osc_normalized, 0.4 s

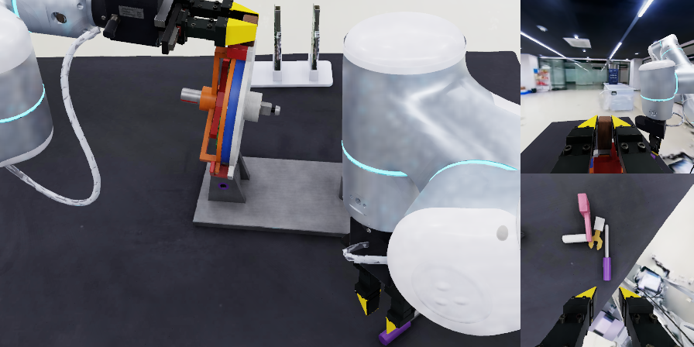R 417 -130 73, -19 -5 -98, -81 -55 19, 31. L 682 21 329, -15 -98 -13, -99 15 -1, 18. Camera 128 17 686, 66 0 -75, -4 -100 -3

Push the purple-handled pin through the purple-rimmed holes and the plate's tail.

[-0.001, 0.003, 0.002, 0.000, 0.000, 0.000, 0.28, 0.021, 0.115, 0.017, -0.123, 0.020, -0.007, 1.00]
